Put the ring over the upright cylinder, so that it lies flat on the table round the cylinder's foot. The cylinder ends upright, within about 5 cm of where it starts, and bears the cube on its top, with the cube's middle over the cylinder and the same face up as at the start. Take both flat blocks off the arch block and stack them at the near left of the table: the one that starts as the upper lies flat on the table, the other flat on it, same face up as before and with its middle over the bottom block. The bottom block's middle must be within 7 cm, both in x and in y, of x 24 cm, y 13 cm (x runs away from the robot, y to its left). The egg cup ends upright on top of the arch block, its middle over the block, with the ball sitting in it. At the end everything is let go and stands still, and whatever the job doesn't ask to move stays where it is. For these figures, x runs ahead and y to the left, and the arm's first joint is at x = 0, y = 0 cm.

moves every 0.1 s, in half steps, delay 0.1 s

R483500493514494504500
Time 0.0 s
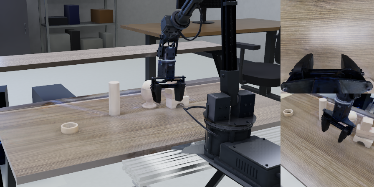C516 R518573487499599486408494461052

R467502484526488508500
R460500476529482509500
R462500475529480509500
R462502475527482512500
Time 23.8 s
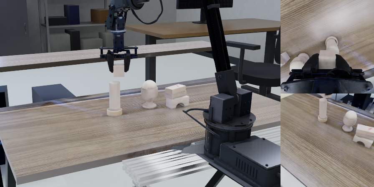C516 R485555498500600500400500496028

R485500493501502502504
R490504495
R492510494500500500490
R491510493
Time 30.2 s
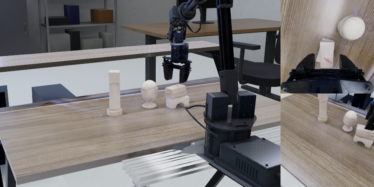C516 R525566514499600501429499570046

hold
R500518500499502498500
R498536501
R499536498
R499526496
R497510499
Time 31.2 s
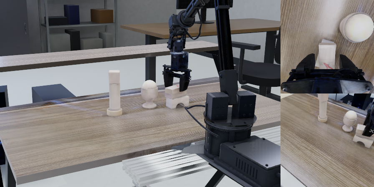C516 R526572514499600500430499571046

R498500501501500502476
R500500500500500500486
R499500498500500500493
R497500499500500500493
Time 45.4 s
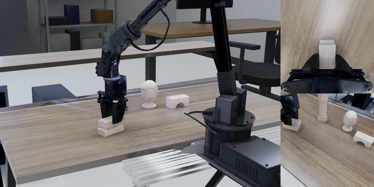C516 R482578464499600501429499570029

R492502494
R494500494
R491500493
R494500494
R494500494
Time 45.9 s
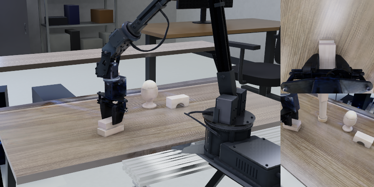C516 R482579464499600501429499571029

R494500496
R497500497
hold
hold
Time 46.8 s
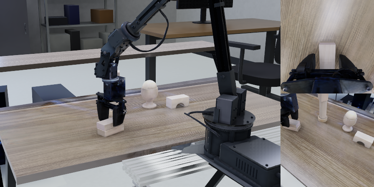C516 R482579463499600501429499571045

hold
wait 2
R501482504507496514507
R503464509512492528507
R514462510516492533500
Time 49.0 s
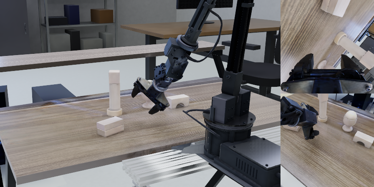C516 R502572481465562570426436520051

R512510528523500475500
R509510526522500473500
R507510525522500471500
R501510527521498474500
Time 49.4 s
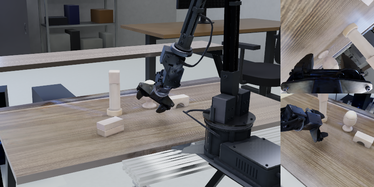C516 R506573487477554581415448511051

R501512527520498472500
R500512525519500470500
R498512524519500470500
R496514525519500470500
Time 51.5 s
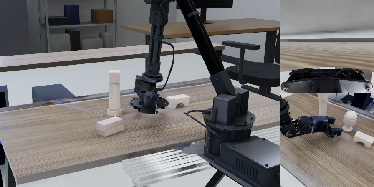C516 R506577501504523597400500504051

hold
R503506522
R507512544497500499500
R511516556
R516516560
R514514548
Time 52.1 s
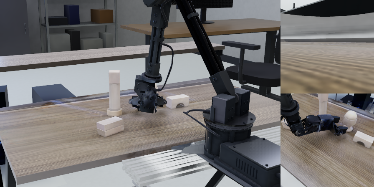C516 R505579508503521598400500503051

R512512536
R508508525
R508506518
R508504510
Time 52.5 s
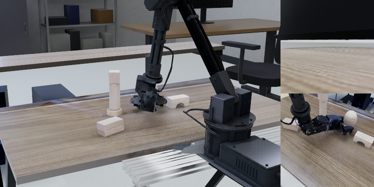C516 R506580514504522598400500504051

R506504504
R505504502
R505502502
R505502502497500499482
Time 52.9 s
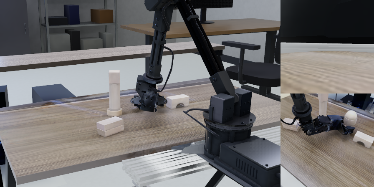C516 R506580515504522598400500504051

R505502502497500499482
R503502503500500500489
R503502503500500500490
R503500501500502500490
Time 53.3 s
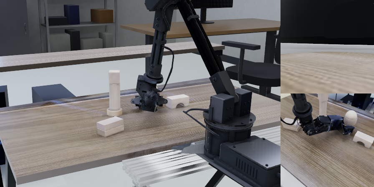C516 R507580515504522597400500504044

R503474501500500500490
R500448500500496500490
R505432502503488503490
R510424505504478505490
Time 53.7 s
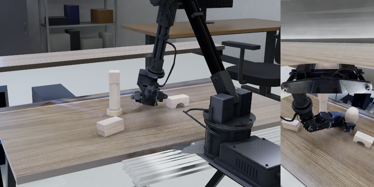C516 R506576516501523597400501501044

R541450503503480503490
R568468502503488503490
R580486500501496504490
R573488502503498503490
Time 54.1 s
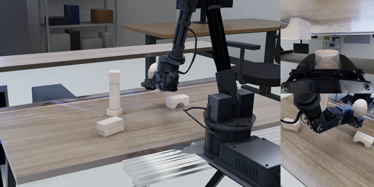C516 R513568516486523596401501486044

R553492501
R542502498
R529508498501500504490
R523514498
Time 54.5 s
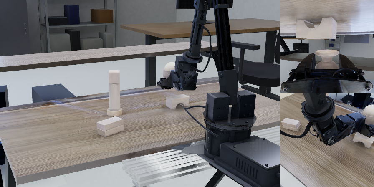C516 R523568517485522596401501484044

R522514497499500503490
R516512497
R513510495
R508512497
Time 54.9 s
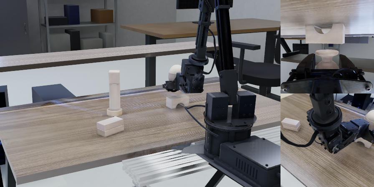C516 R526570517484522596401501483044

R502514499
R499516498
R497506499
hold
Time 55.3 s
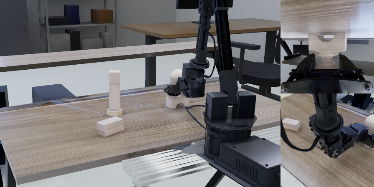C516 R527573517484523596401501483044

hold
hold
hold
R500498500503500501514
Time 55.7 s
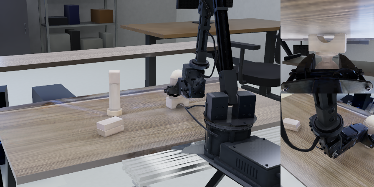C516 R527573517484523596401501484044

R500500500502500499509
R498500501500498500507
hold
hold
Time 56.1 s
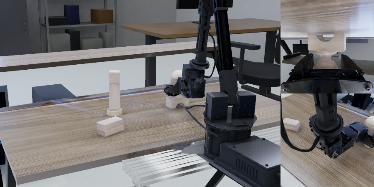C516 R527573517483522596401501483051

hold
R504492482
R507482466502502499500
R508474455
R507472458499500498500
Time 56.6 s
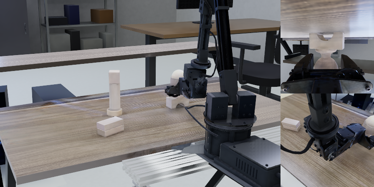C516 R528572512483523596401500483051

R503478472
R501466478
R504456473
R502454480
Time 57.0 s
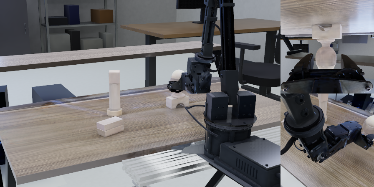C516 R529566507483523596402500483051

R501464489
R500482494
R501492496
hold
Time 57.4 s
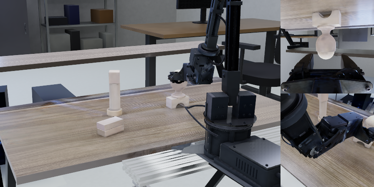C516 R529560505483521596402500483051

hold
hold
hold
hold
hold
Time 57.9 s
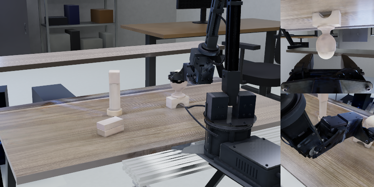C516 R529560504483522596401500483051

hold
hold
hold
hold
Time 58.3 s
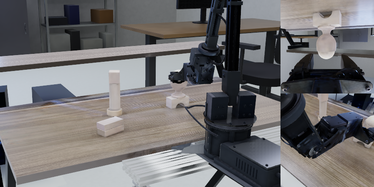C516 R529560504483522596401500483051

hold
hold
hold
hold
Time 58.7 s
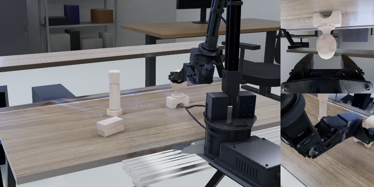C516 R529560504484522596401500483051

hold
hold
hold
hold
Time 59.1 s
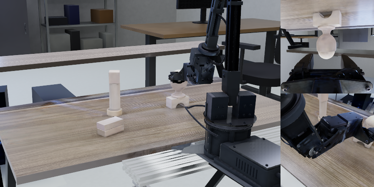C516 R529560504484522596401500483051

done
